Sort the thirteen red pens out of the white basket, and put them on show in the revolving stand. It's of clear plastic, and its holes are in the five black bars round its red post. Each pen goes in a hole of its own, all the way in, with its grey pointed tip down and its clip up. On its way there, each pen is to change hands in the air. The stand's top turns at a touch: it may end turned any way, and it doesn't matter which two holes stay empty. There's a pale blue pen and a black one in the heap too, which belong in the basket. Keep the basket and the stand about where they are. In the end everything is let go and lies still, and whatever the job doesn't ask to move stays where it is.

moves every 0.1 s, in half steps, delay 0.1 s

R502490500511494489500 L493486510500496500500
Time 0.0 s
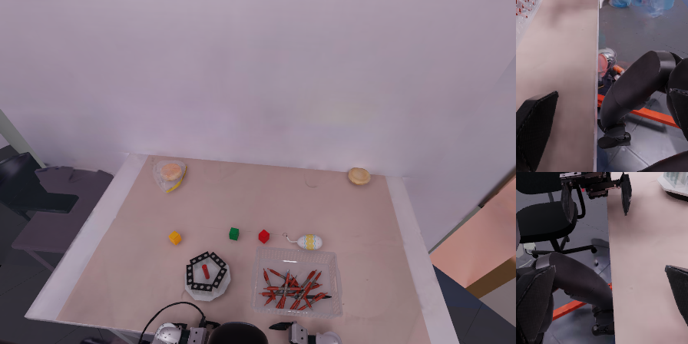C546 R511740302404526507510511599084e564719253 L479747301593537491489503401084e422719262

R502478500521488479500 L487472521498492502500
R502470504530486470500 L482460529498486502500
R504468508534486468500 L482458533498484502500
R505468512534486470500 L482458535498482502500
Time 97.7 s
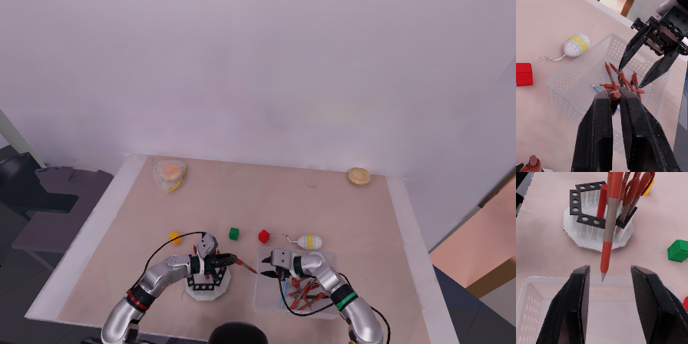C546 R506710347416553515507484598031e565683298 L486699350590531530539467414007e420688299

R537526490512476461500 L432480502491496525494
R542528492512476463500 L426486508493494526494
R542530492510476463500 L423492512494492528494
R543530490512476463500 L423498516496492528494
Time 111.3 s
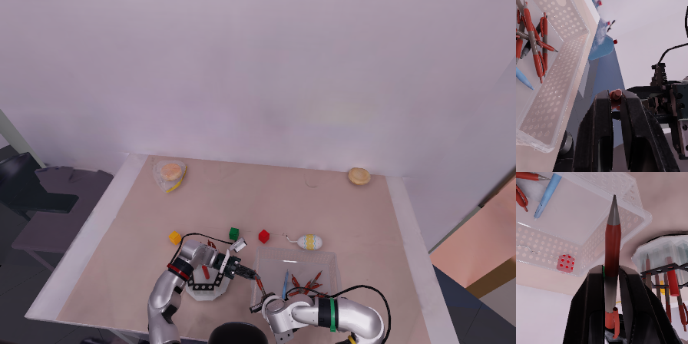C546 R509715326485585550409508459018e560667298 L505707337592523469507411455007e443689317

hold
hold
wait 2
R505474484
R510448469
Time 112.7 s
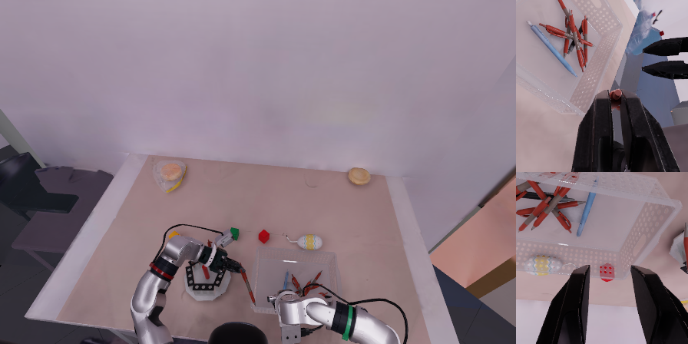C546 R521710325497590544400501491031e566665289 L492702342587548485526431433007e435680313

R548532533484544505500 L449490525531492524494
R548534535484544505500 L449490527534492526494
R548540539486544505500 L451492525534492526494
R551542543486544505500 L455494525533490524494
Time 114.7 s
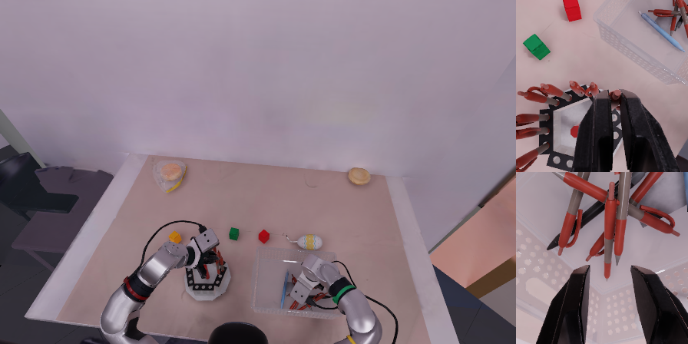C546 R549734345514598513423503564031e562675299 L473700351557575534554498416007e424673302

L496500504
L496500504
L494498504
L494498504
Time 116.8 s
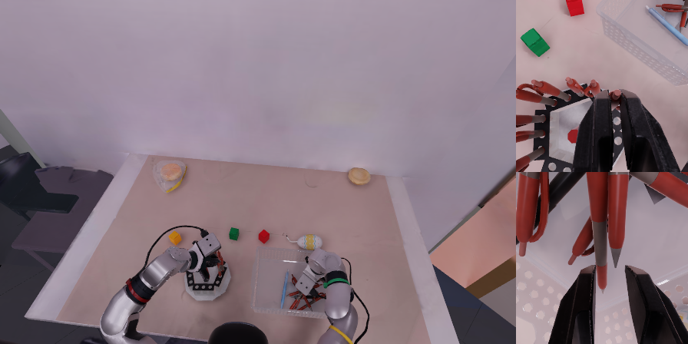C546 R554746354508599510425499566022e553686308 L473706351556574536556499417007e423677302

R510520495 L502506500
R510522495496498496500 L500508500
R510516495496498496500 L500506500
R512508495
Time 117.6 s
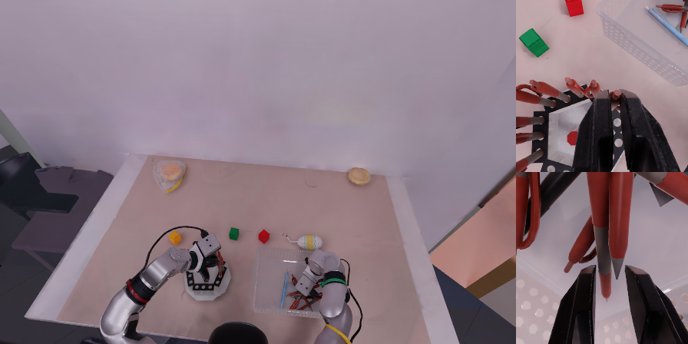C546 R554749355508599510425500566022e550689309 L473707351557574536555498417007e423677301

R508504494
R504504496
hold
hold
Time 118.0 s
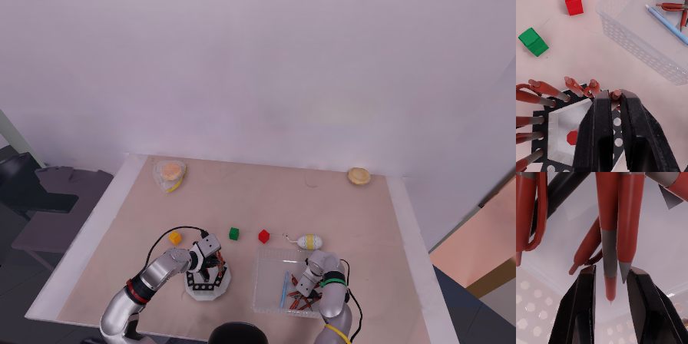C546 R555750354509599509424501565022e550689309 L473707351557574536555498417007e423677301

hold
hold
R500500500500500500478 L498520498502500498494
R500500500500500500478 L496542498502500496494
R500500500500500500492 L500544498
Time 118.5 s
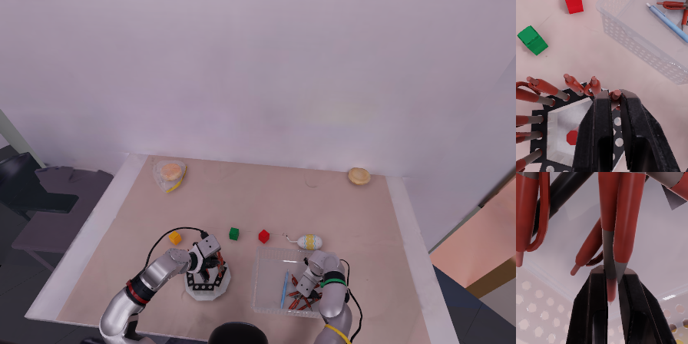C546 R555750354510599508424502565009e550689309 L473710351557574536556498417007e423678301

R498500502502500500493 L504530500
R500500500500500500493 L504514502504502498514
R498500500500498500493 L502506500502500498511
L500500502502500500508
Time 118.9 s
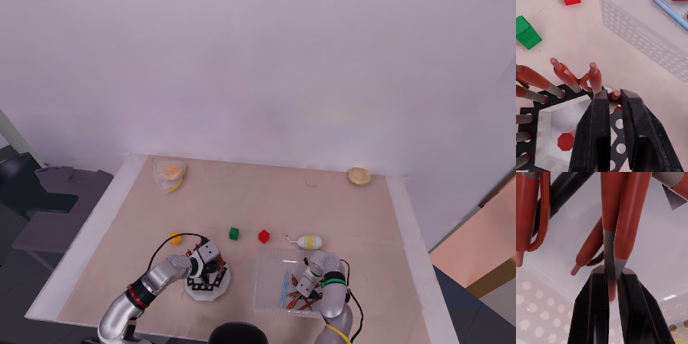C546 R555750354510599509424502566008e551689309 L473715351558573536555498417013e421681300

L498500500
hold
hold
R500486500
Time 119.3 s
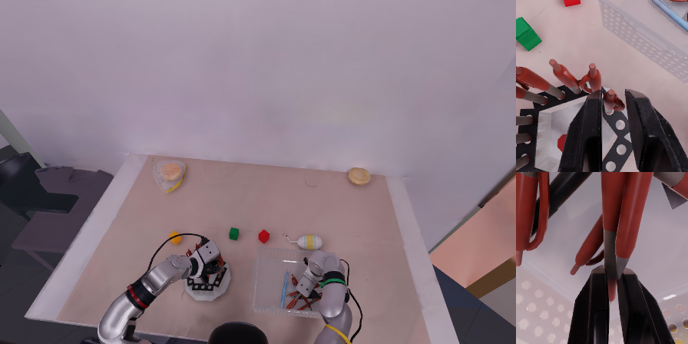C546 R555750354510599509424502565008e551689309 L473715351558572536555498416017e421681299

R500474500
R496448500 L479468487
R490426503 L461438476
R464434502501512518493 L487438479501500488500
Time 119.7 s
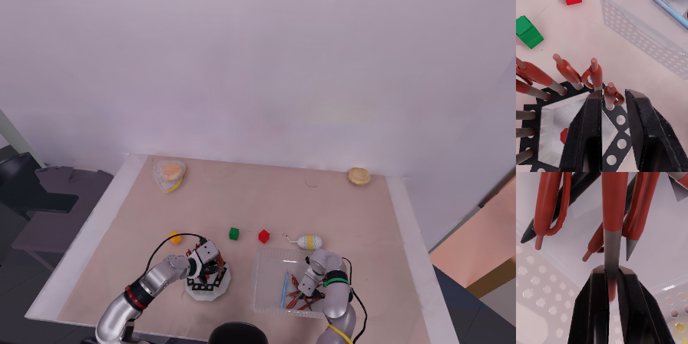C546 R557744353513599508424505565008e552686308 L470713350557573537556499417017e420680298

R442452499500522528493 L525460487503502478500
R430462498498530536493 L548478491504502470519
R426460500498530538493 L548478495508500469519
R426460502498530540493 L548480495508500469511
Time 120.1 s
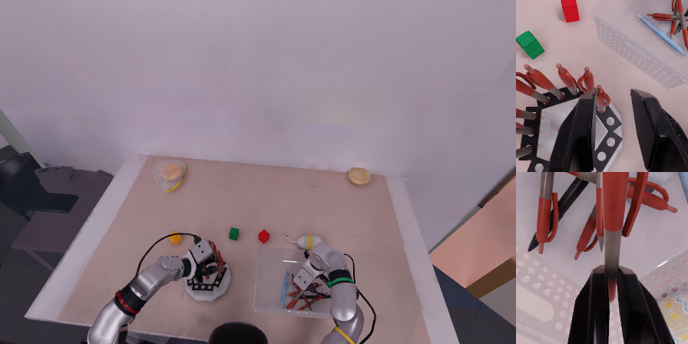C546 R550737352501600505433497574008e555682306 L473707348565566539556494417030e418679295

R426458502500532538493 L548480495508500469500
R426456502500532538493 L548486495508498469500
R424456500498532538493 L548488493508498467500
R424456500498530538493 L548490493508500467500
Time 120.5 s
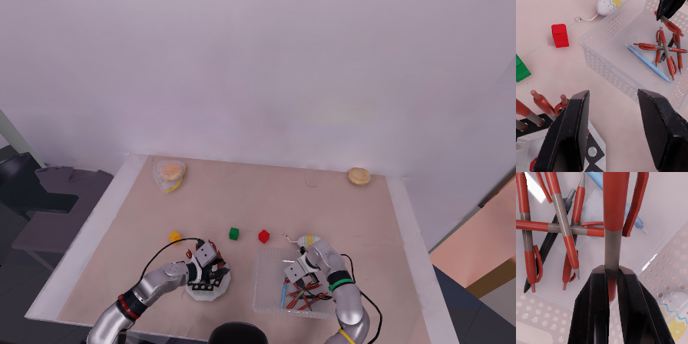C546 R539731351483598505451487586008e558679304 L480706347574553542556489418036e417681294

R426454500498530538493 L550490491506500468500
R426452500498530540493 L550492491506498468500
R426452500498532540493 L549496487506498468500e502550506
R448464501500520528493 L532494492505500478500e502540504
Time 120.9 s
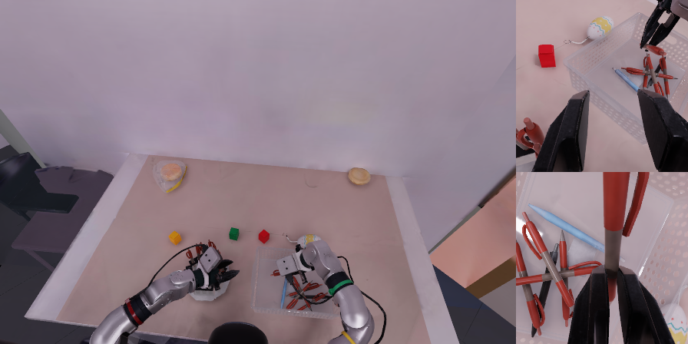C546 R529726351465593508472481594008e559677303 L487707346581538545555480419036e417686294

R452466501499518524493 L528490494509500481500
R452466503501518524493 L526490497509498483500
R450464501501518526493 L529498490505498482500
R464470502501510518493 L518496493503500488500
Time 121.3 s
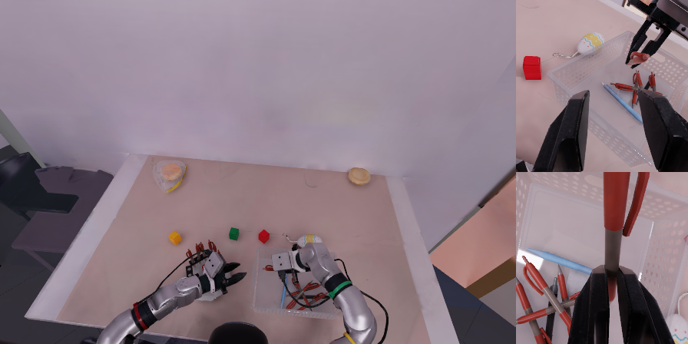C546 R522722350455589512487480597008e560676302 L492707345584526547553476419036e418693294

R468472502503508516493 L516498493504500492500
R470472504503508516493 L516502493502500492500
R468472502503508516493 L518504491502500492500
R472472504503508516493 L516504491502500492500
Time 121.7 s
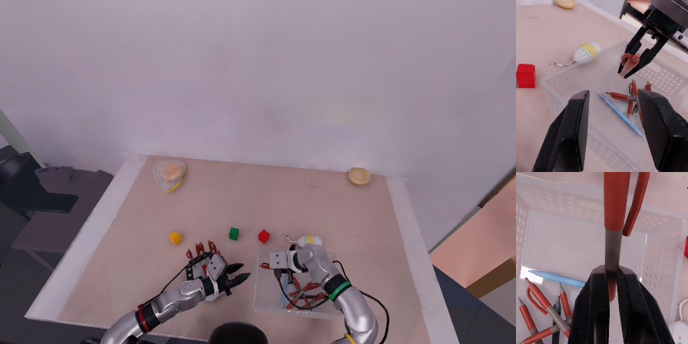C546 R518721350450585515494480598008e560675301 L495707344585521549553474419036e418696294

R472474502503508514493 L516504491502502492500
R472474502503506514493 L516504491502502492500
R474474501501506514493 L514504491500502492500
R480476503503504512493 L510502493
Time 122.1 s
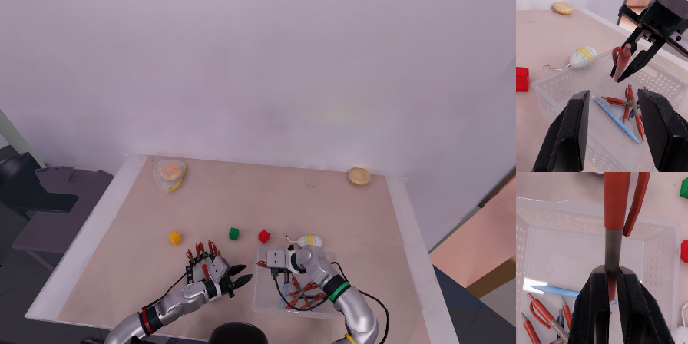C546 R516719350447583517501481598008e561675301 L497708344586516549552472419036e419699295

R484478503502502508493 L508500494
R486482503504500506493 L506500494
R488482503504500506493 L506500494
R486482501504498506493 L506500494
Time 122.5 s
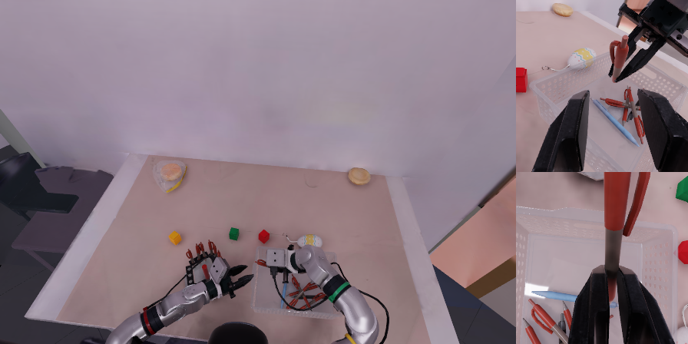C546 R515718350446582518503481598008e561675301 L497708344586515549552472419036e420700295

R488482503504498506493 L506500494
R492488502 L504500494
R494492502 L502500496
R496494500
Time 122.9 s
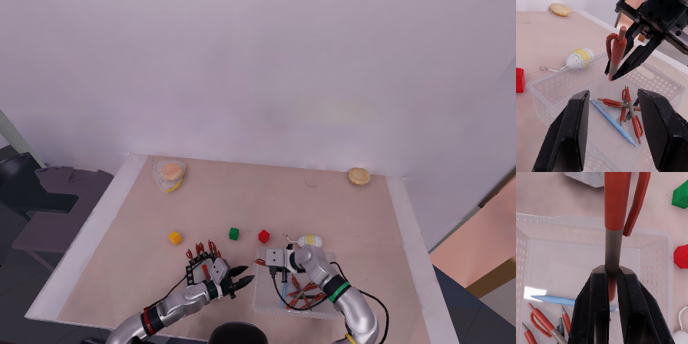C546 R514717350444581519503479598008e561675301 L498708343586515548551471419036e420700295

R498498500
hold
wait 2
L517480513500498504494
L534460526500498508494
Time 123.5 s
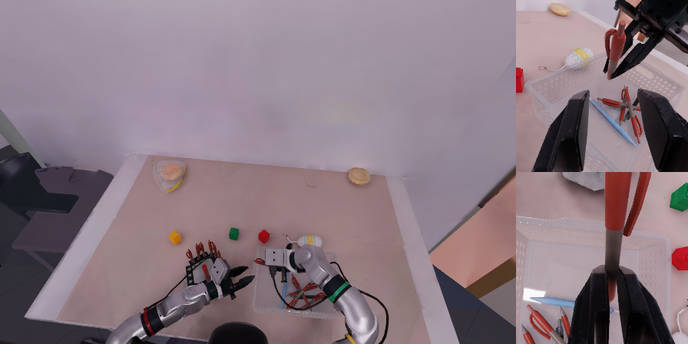C546 R513716350443580519503479598008e561675301 L498707343586515549551472419035e420700296

L534462526496498508500
L519484523492498506495
L511494517494498502495
L507496512496498500491
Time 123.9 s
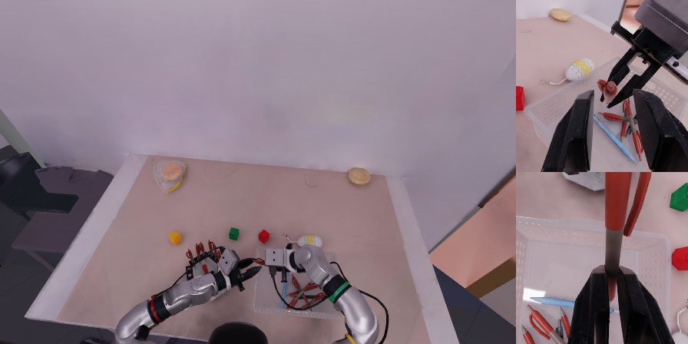C546 R513716350443580519503479598008e561675301 L504701347585518549552475418028e424698302

L502498506498498500493
hold
L502498502
L502496502
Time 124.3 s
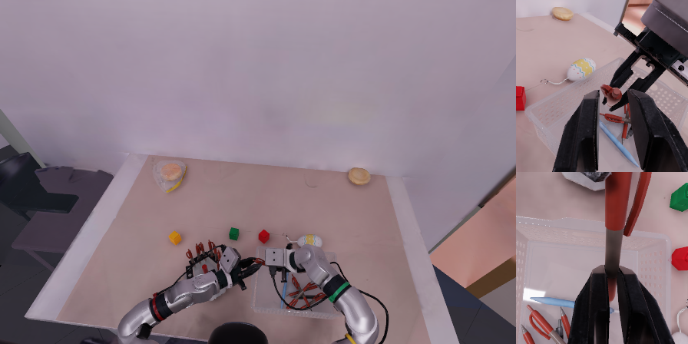C546 R513716350443580519503479598008e561675301 L504701348585519550553474419021e425698303

L502496502
L500498502500500500480
L500498502500500500480
L500498500500500500493
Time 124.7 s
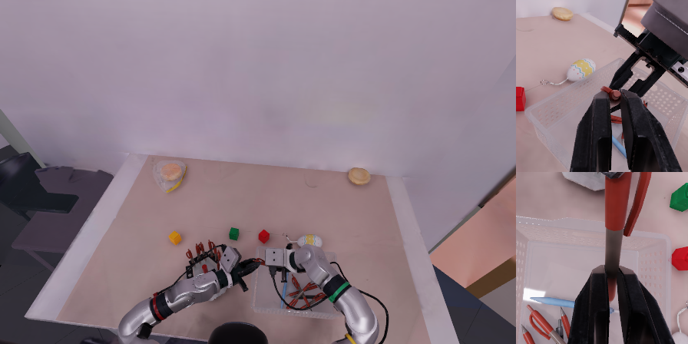C546 R513716350443580519503479598008e561675301 L504701348585519550553474419008e425698303

L500500500500500500494
L500500500500500500494
L500500500500500500494
R500500500498500500519
R502500500498500500519
R500500500500500500514
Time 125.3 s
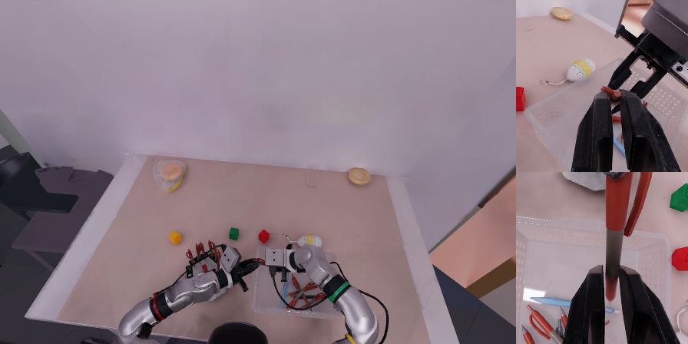C546 R513716350443580519503479598018e561675301 L504701348585519549553474419007e425698303

hold
hold
hold
hold
